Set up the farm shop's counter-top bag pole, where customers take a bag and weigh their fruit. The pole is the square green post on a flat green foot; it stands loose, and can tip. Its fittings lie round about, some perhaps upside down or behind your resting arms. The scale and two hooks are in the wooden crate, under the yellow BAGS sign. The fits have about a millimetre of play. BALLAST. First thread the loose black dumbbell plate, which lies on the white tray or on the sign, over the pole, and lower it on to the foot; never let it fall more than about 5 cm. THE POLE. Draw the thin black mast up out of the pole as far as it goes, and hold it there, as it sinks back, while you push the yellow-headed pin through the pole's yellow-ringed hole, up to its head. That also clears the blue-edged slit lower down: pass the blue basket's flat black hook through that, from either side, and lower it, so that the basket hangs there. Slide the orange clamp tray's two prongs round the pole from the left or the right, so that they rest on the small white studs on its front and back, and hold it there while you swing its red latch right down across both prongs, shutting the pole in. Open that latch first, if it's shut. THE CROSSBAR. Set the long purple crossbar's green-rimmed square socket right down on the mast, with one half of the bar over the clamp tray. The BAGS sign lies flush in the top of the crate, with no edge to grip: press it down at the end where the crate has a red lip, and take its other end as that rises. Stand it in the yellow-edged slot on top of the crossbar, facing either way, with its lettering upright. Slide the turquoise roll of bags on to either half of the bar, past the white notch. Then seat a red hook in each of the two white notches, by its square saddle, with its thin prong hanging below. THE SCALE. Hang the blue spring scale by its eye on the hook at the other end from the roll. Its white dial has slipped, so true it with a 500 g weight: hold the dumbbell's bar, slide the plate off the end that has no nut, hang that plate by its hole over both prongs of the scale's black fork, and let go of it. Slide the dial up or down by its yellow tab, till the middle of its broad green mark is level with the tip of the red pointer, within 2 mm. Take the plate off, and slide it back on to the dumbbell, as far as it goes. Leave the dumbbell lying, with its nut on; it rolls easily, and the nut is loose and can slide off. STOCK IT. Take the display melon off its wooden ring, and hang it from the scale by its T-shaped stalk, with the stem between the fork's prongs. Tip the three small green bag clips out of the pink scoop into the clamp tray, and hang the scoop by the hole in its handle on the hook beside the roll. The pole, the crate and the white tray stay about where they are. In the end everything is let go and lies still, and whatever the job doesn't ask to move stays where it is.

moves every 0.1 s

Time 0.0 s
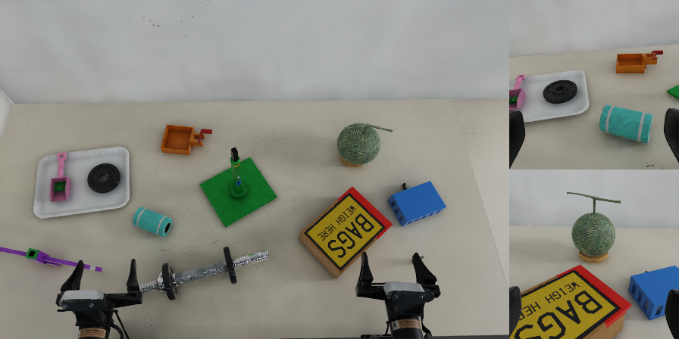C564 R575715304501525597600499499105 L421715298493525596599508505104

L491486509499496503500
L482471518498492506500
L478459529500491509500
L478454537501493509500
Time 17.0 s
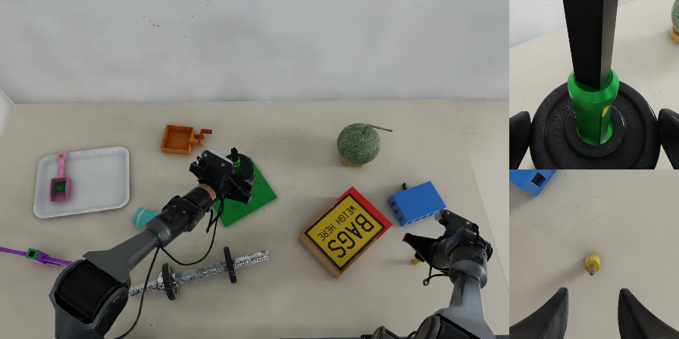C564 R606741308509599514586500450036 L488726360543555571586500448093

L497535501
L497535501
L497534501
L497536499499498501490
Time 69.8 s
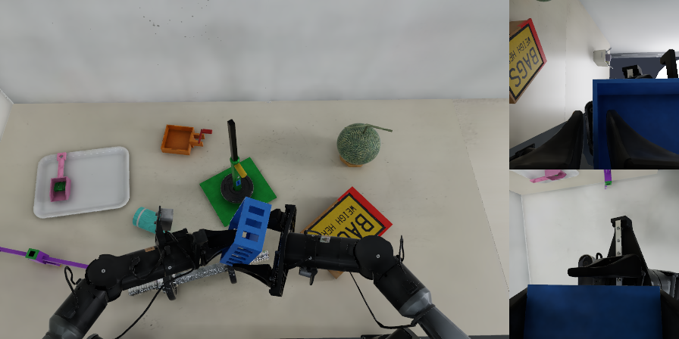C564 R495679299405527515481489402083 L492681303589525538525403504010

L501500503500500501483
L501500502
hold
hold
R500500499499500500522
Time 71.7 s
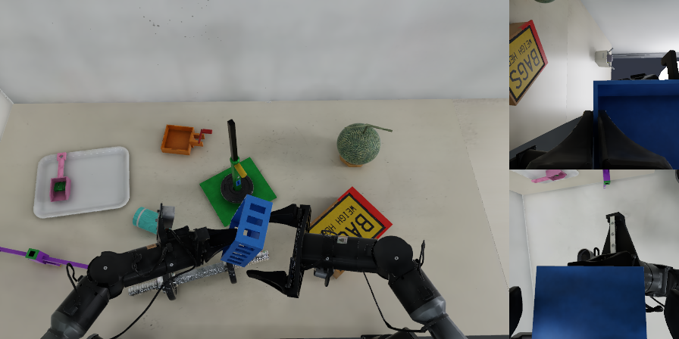C564 R502677298405527515482488402103 L492681304589525538526404504003

R511499496
R511499497
R510499497
R507500498
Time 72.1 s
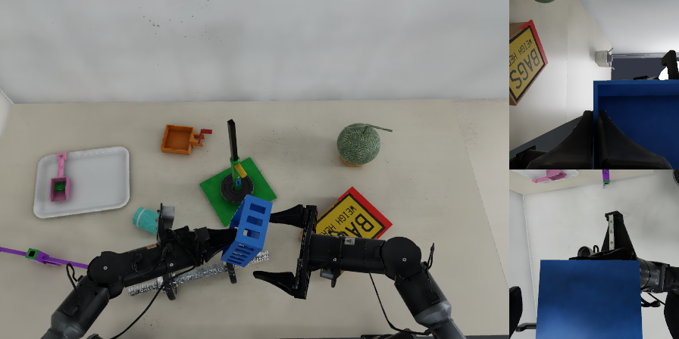C564 R504676298405526514482488402103 L492681304589525538526404504003

R504501498
R503501499
R503501499
R503501499
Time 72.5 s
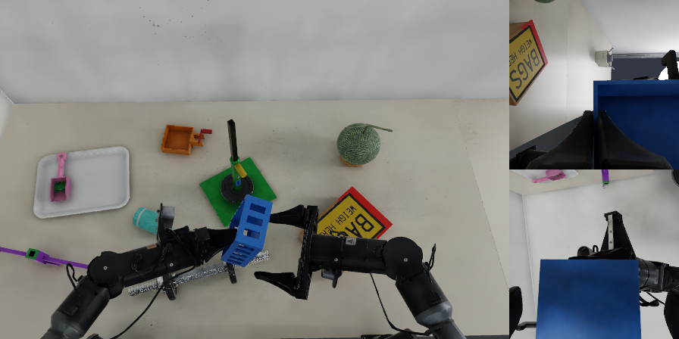C564 R505676297405527514482488402103 L492681304589525538526404504003

R503501499
R502501499
hold
hold
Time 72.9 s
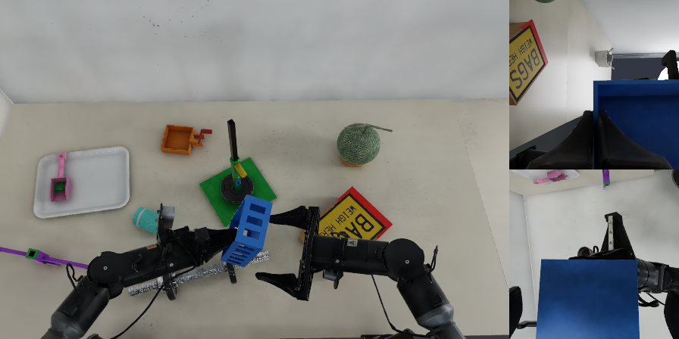C564 R505676297405527515481489402103 L492681304589526538526404504003

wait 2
R511508508500505498500 L495509498498500505498
R522517515499510496500 L491519497496499510498
R526520516499512495500 L489523496494500512498
R525526513497509492500 L489524497494499513498
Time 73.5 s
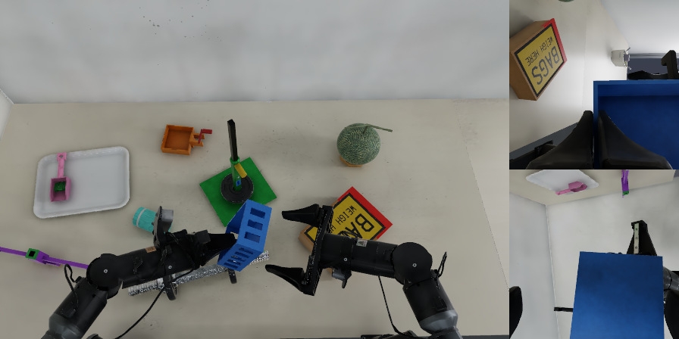C564 R512681302408531525471488405103 L489686303586536537535407509003

R523531510495506491500 L490523499494499513498
R522536508494505490500 L490521501495499514498
R514527505495503493500 L494512502497499509498
R513528506494502493500 L495511505497499509498
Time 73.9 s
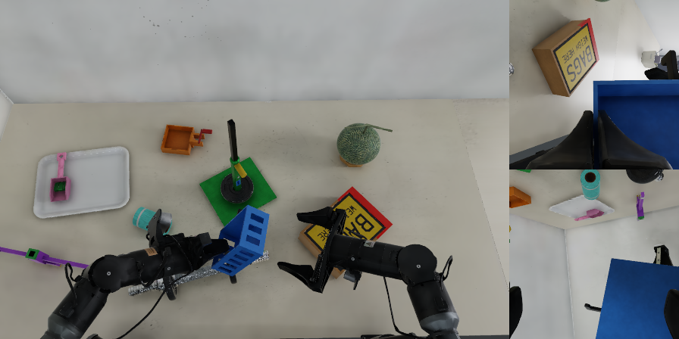C564 R518690304413541528463487408103 L486693302580549535547413515003

R515533509492502492500 L494513508497498511498
R517539510491503490500 L493516511496497513498
R512529507493502492500 L496513509497498510498
R512528512494502493500 L497512511497498510498
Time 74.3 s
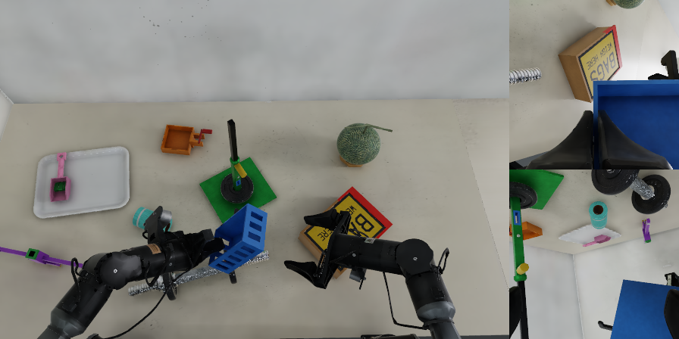C564 R523700306418551526460482410103 L483698304572560535557420519003

R514531519494504492500 L497512514497498511498
R516536524493505491500 L496514517497496513498
R512527519495504493500 L497511513498497509498
R507515512498502496500 L498514517497496512498
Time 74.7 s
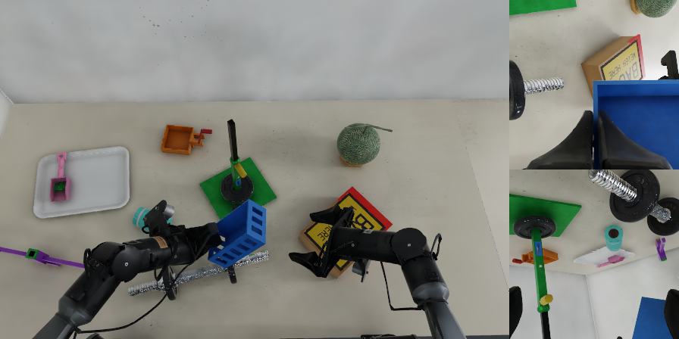C564 R527709312423559526454478414103 L481702308563570535566429524003

R503506505 L498518523497496516498
R501503504 L500523528496494520498
R501502503 L501527530497493521498
R501502503 L504529529497492521498
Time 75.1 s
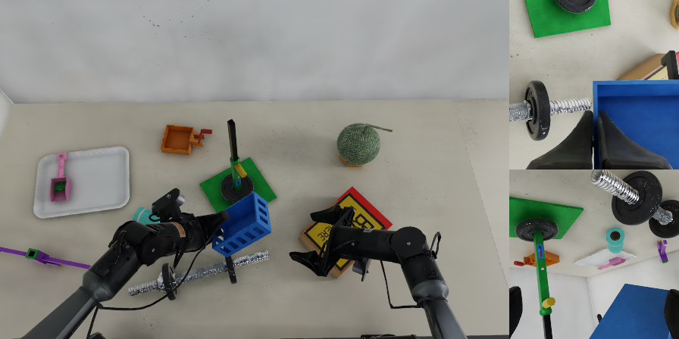C564 R527710312424560525454478414103 L480710315544583534578446531003

R501501503 L506531529498492521498
R500501502 L507532527499492522498
R500500502 L508533525500492522498
L509534522502492521498
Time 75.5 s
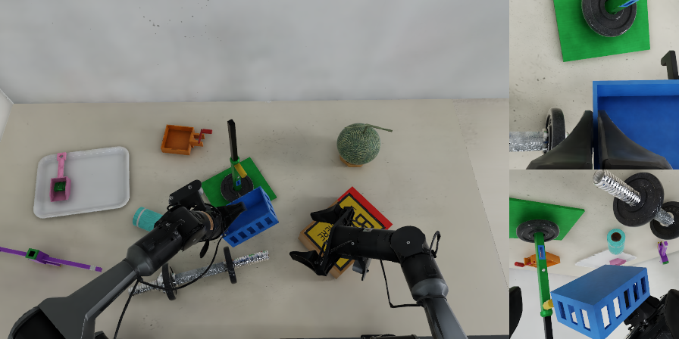C564 R527711312424560525454478414103 L482721323519592533586468540003

L510535520503492521498
L510535518506492521498
L510534517507492521498
L509533516510492520498
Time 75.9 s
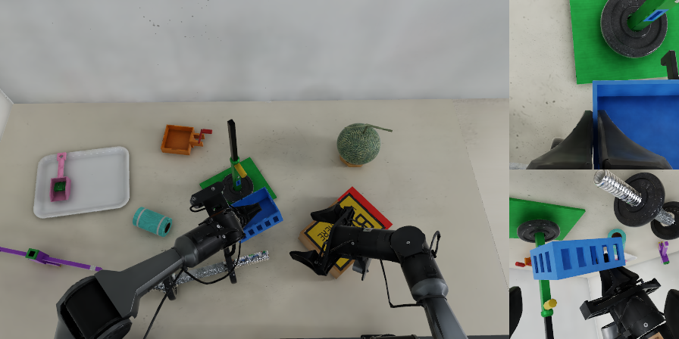C564 R527711313424560526454479414103 L485733328494592538588487547003

L508530515511493518498
L506520511509495513498
L503515512508496510498
L501512513507497509498
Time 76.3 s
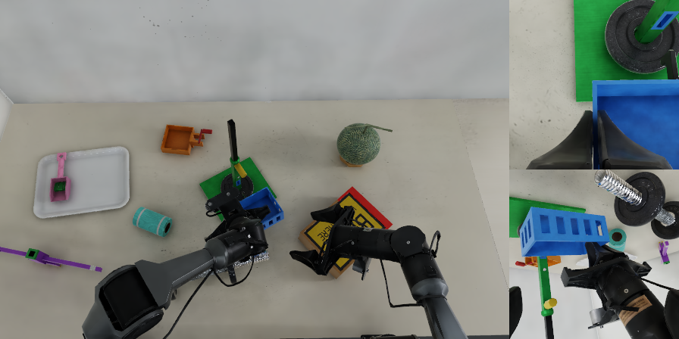C564 R527710313424560526454479414103 L486740332478587544586496551003

L500512514507497509498
L500509511506498507498
L499505510504499504498
L498502510502500502498
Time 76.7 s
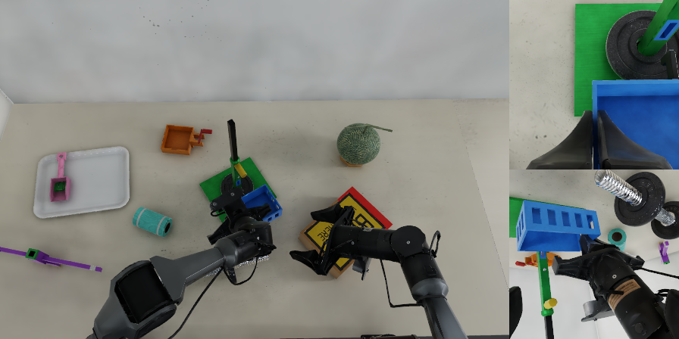C564 R527710313424560526454479414103 L485743334472583547585499553003

L497501510
L496501511
L496501512
L498501511
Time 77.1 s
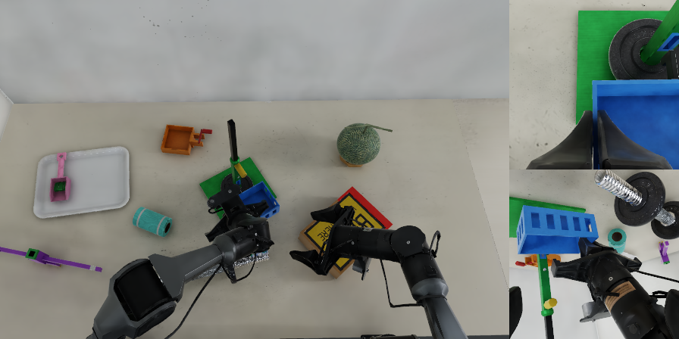C564 R527710313424560526454479414103 L484742336471583547584499554003

L500501508
L502502506
L502502505
L502502505
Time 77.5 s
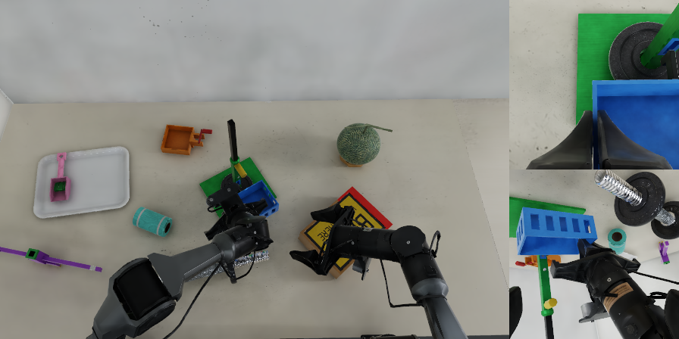C564 R527710313424560526454479414103 L483742337471583547584499554003

L502502505
L502502504
L502501502
hold
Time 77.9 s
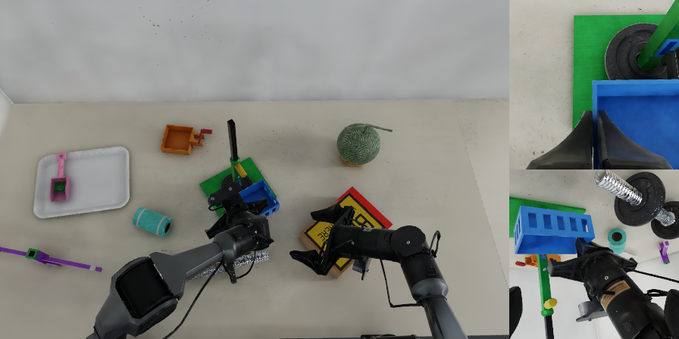C564 R527710313424560526454479414103 L484743338471583548585500553003

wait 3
L500500502
L499500503
L498500505
L497500505
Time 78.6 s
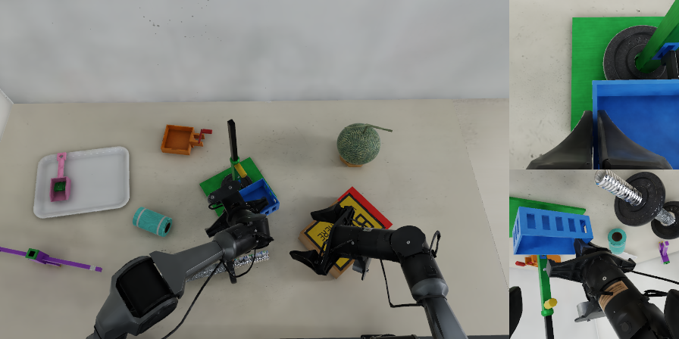C564 R527710313424560526454479414103 L483743339471583548585499552003

L497500505
L497500505
L496500506
L496500507
